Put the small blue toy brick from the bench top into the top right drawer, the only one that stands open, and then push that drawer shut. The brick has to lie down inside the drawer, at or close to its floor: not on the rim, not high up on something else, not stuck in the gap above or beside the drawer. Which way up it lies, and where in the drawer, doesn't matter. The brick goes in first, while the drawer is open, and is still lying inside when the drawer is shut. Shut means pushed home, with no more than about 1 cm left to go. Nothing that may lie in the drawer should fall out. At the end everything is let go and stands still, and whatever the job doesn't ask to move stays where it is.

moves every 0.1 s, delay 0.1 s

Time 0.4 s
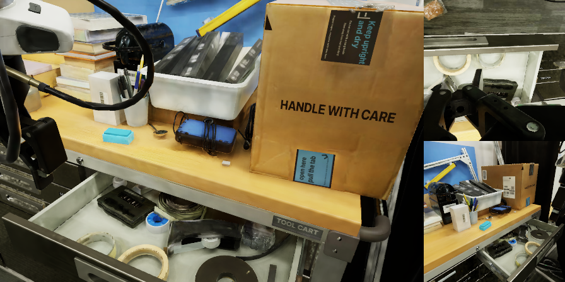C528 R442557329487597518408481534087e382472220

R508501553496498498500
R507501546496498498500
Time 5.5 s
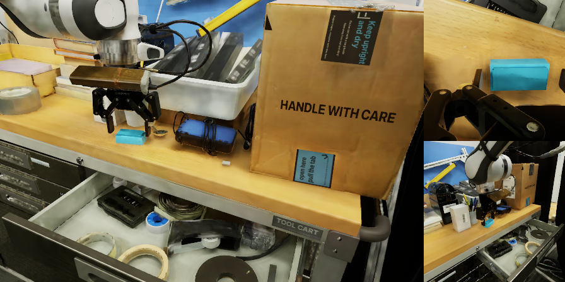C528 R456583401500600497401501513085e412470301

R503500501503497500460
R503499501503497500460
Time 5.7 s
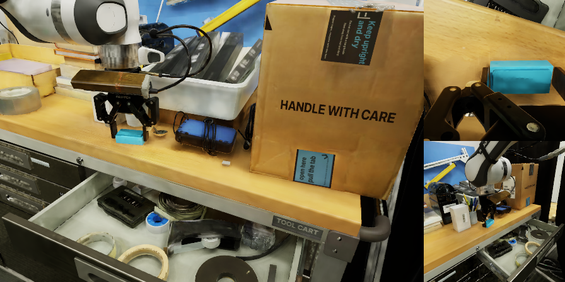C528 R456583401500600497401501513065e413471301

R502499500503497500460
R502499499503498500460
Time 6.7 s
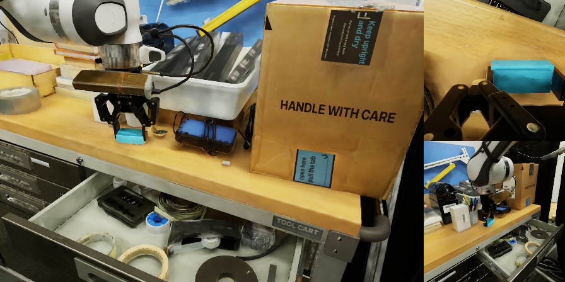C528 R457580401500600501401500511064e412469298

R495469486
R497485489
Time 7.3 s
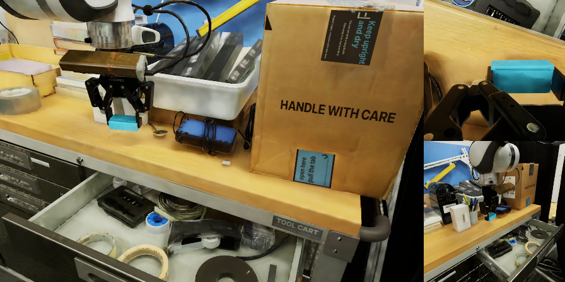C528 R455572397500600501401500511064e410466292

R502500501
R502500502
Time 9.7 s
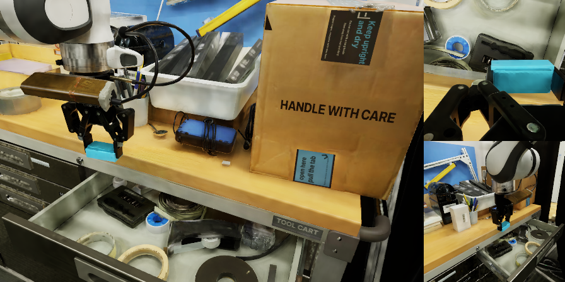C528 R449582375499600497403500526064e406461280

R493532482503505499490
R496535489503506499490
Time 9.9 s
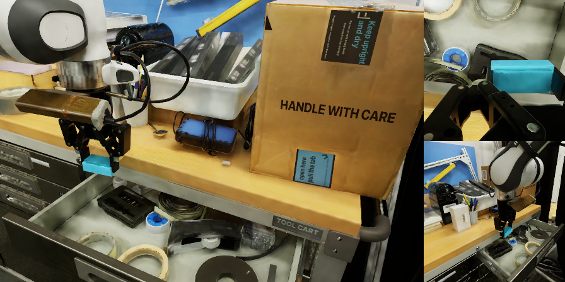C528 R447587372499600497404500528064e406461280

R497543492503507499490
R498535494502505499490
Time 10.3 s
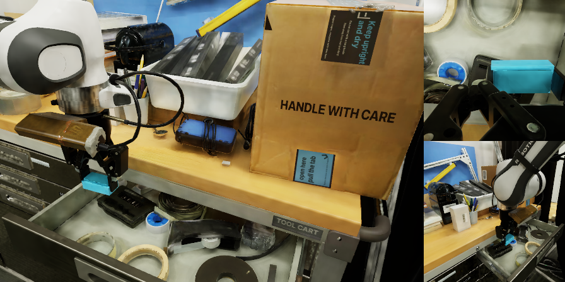C528 R447597370500600497406501533064e408463284

R499544498503506499490
R499538497502505500490
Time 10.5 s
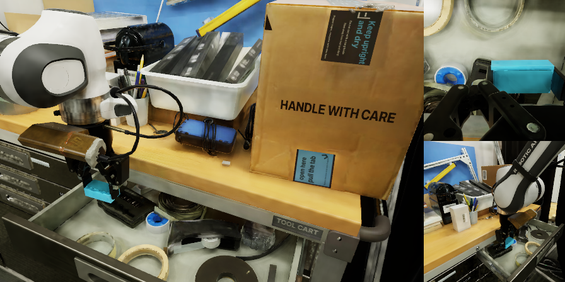C528 R447603371500600498407501536064e409464288

R498534497502504500490
R498529498503503500490
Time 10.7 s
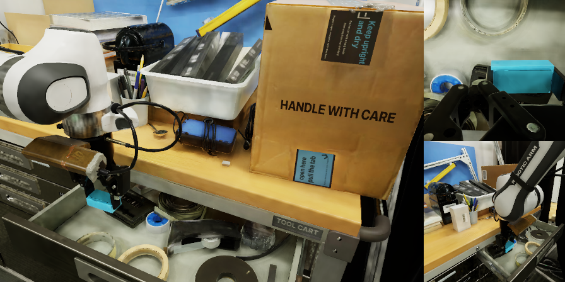C528 R447608370500600497407502537064e410466292

R498524498503502500490
R497521498503502501490
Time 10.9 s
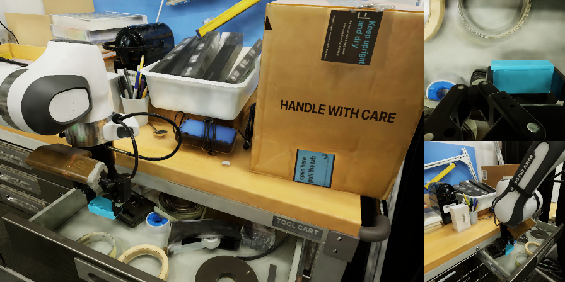C528 R447612370501600497407502538064e411467295

R496518497503502501490
R496515498503501501490
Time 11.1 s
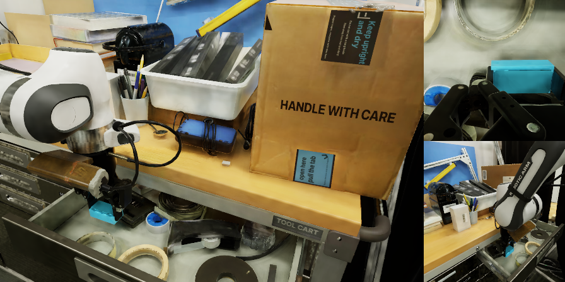C528 R447615370501600497408502538064e412468297

R497513498503501501490
R496512498503501501490
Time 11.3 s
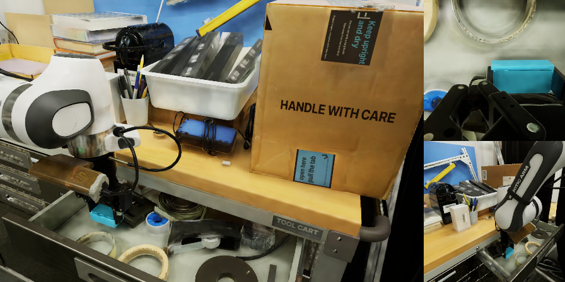C528 R447617370501600497408502538064e412469298

R496511498503501501490
R496511498503500500490
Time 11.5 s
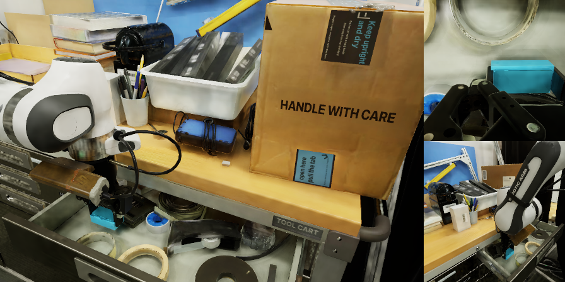C528 R447618370501600497408502539064e412469299

R496508499503500500523
R496505499503500501523
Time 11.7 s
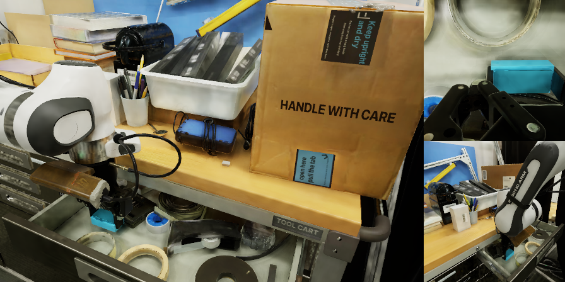C528 R447619370501600497408502539064e413470300

R496503499503500501523
R496501499503500501517
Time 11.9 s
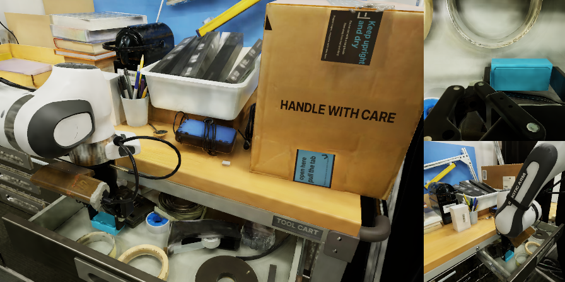C528 R447620370501600497408502539079e413470300

R496501499503500501508
R496501499503500501500
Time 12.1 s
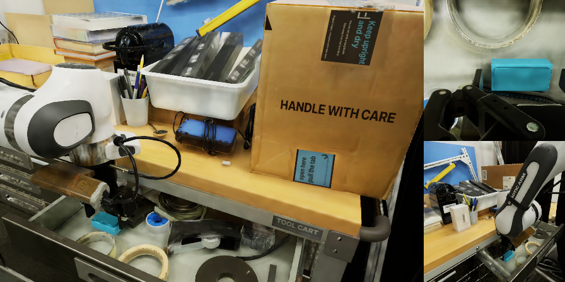C528 R447620370501600498408502539087e413470300

R497501498
R498501496
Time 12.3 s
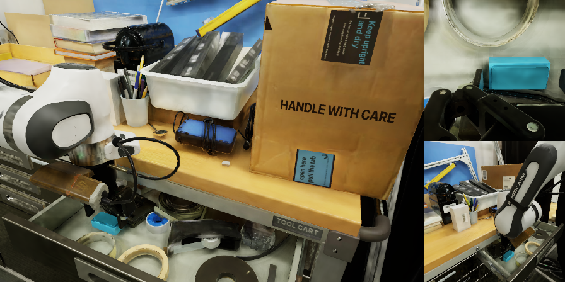C528 R447620370500600499408501539087e413470300

R500500496
R500499497
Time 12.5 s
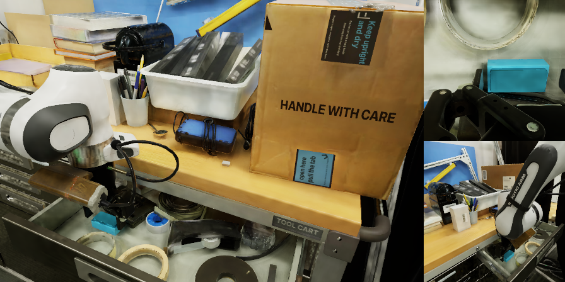C528 R446621370500600499408500539087e413470300

R500498499
R499497500
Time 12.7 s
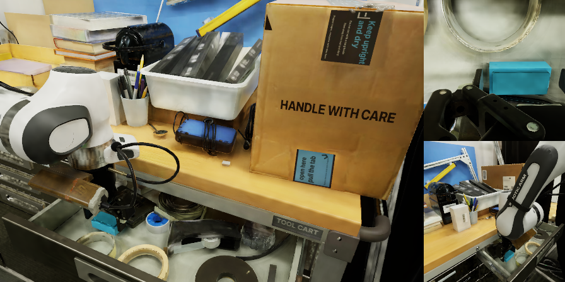C528 R447621369500600500408500539087e413470300

R499497500
R499497500
R500497500
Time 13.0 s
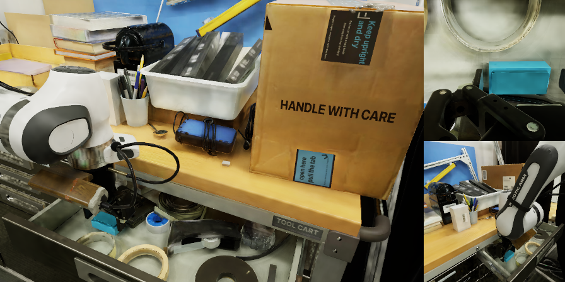C528 R447621370500600500408500539087e413470300

R500498499
hold
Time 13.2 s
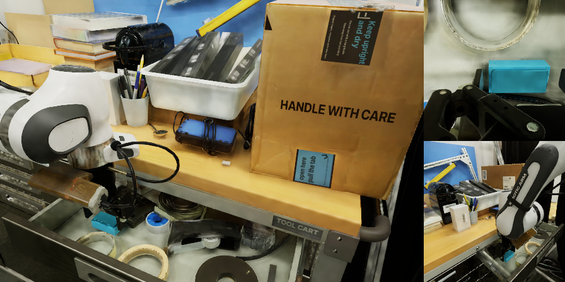C528 R447620370500600500408500539087e413470300

hold
hold
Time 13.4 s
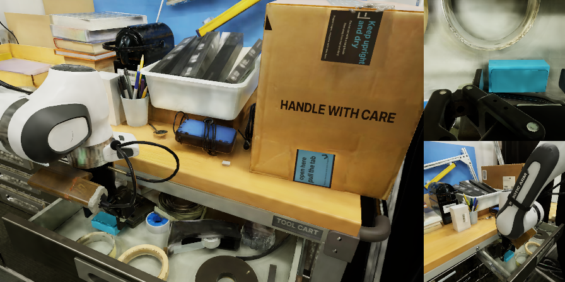C528 R446620369500600500408500539087e413470299

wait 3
R499480497
R498460494
R494440486
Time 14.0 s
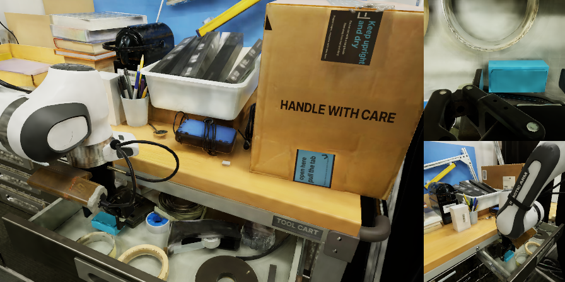C528 R446618369500600500408500539087e412468297

R491427477
R486439465
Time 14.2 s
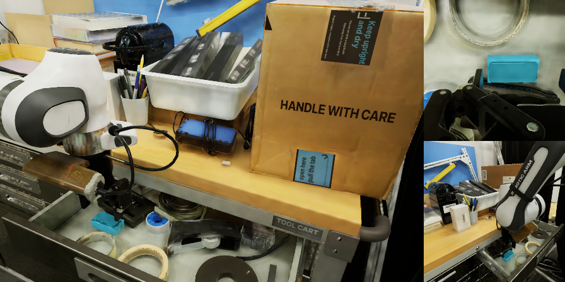C528 R445608368499600500408499538087e409465289

R482456456
R479473451
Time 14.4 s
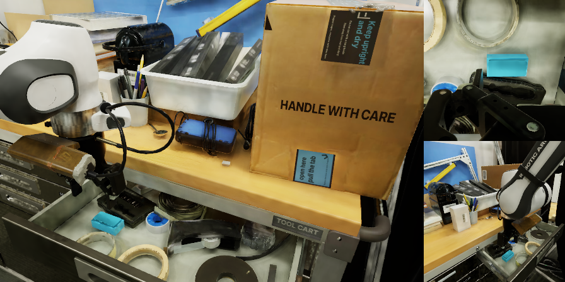C528 R443599364498600500407498538087e406461280

R485487462
R484493462499502498500
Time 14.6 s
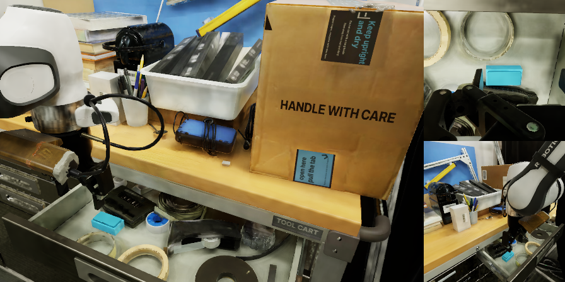C528 R440597357498600500407498537087e403460272

R484497462499502498500
R481498458499502498500
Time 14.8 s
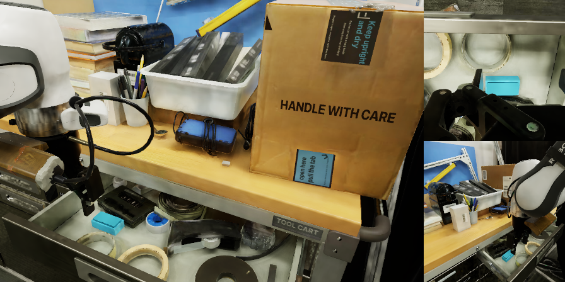C528 R437597352498600500407498537087e402459267

R485497467500502498500
R484500466500502497500
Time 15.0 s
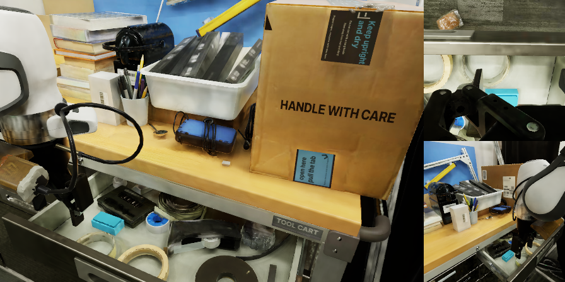C528 R434597346498600499407498538087e400459262

R484503465501502497500
R482507462501501497500
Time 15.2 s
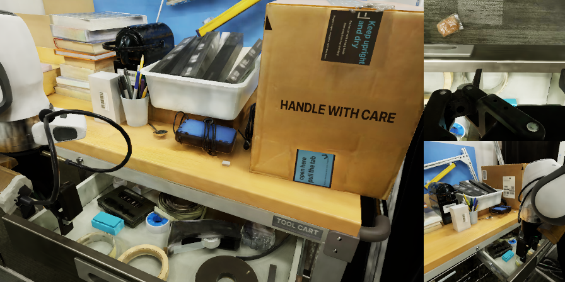C528 R432598341498600499407498538087e398459257

R486520471501501497500
R492531481502502497500
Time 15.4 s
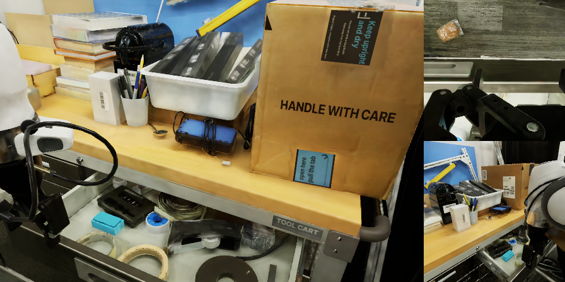C528 R429600335497600498407498538087e397459253

R497529492502502497500
R504529506501502497500
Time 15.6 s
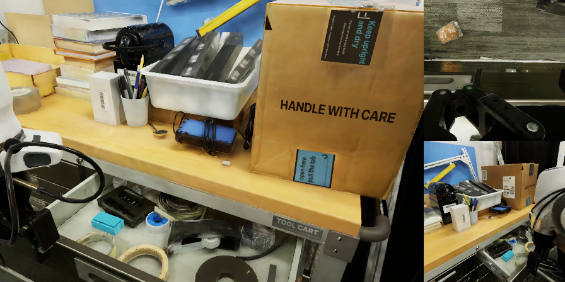C528 R427604332498600500407498538087e397459253

R510527519
R514522528
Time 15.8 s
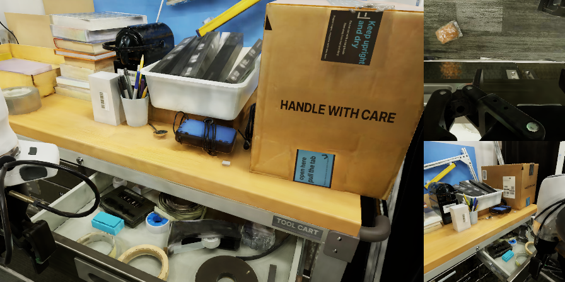C528 R427607332499600501408498538087e398459257

R516517533
R518512539502501497500
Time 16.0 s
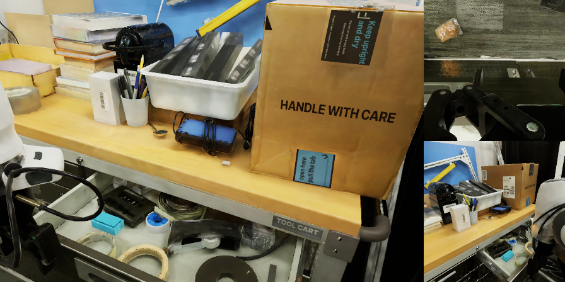C528 R429609335499600501408499538087e400459262

R518508542506501496500
R519507547509501495500
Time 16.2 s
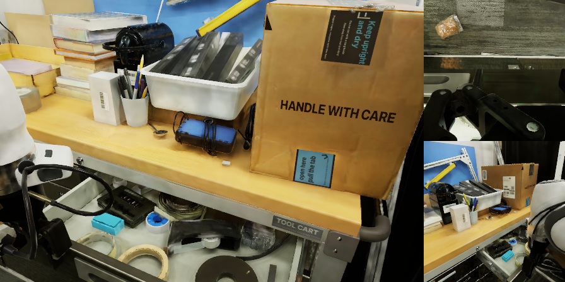C528 R431610340501600504408499538087e402459267

R520507549511501494500
R524504559514501493500
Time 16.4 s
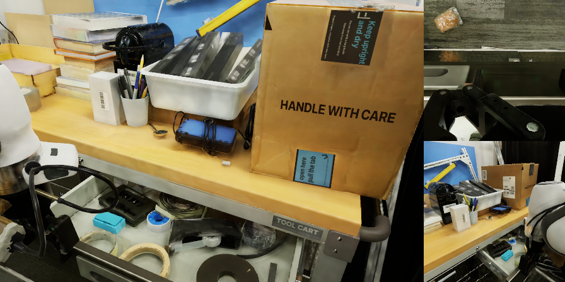C528 R432611343502600507408499539087e403459270

R526503565516500492500
R524503561514500493500
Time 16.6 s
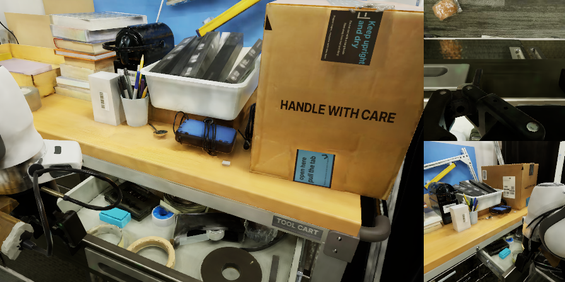C528 R435611349505599514408499539087e404460275

R525503562514500493500
R525503563515500493500
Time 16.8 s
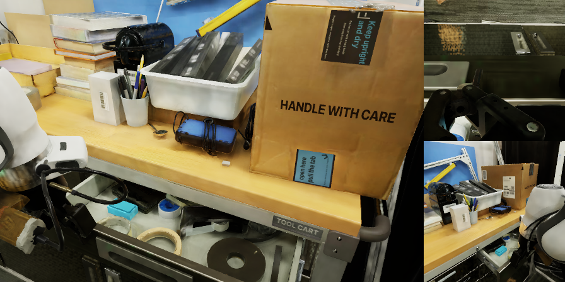C528 R438611355509597521408500539087e406461279

R523504558514500494500
R524504560515500493500
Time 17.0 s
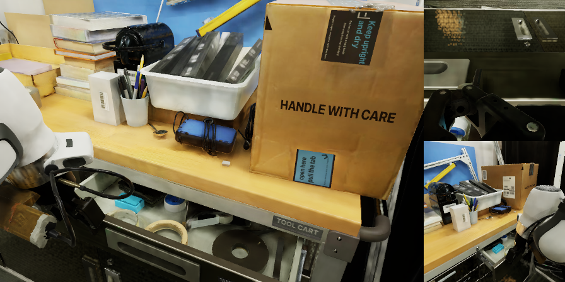C528 R440611361511595528408500539087e408462284

R523505559514500493500
R522505557513500494500
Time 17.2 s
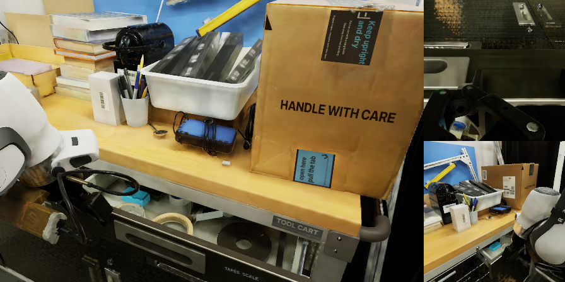C528 R443611367514593534408500539087e409464289

R517504546510500495500
R515504542509501496500
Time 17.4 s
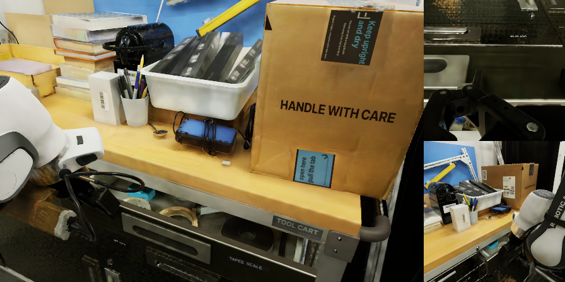C528 R445611372516591538408500538087e410466293

R513504538508501496500
R512504535508501497500
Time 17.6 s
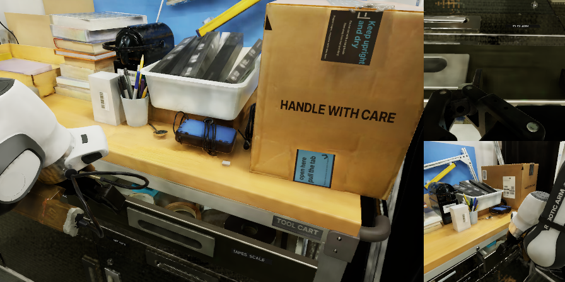C528 R447611376517589541408500539087e410468296

R511504533507501497500
R510504531507500497500
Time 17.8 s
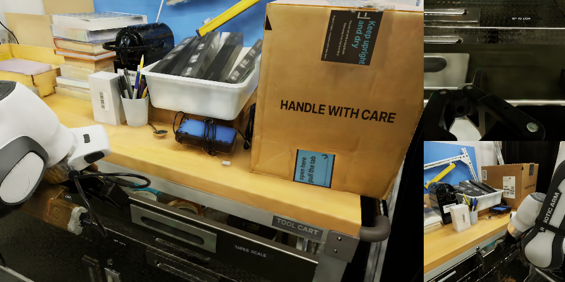C528 R448611378519588543408500539087e411469298

R510504529506500498500
R509504528506500498500
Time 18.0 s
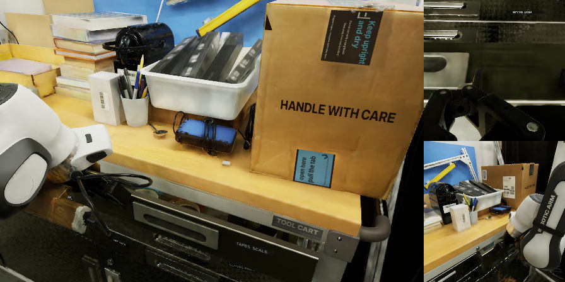C528 R448611380519587545408500539087e411470300

R509504527506501498500
R508504527506501498500
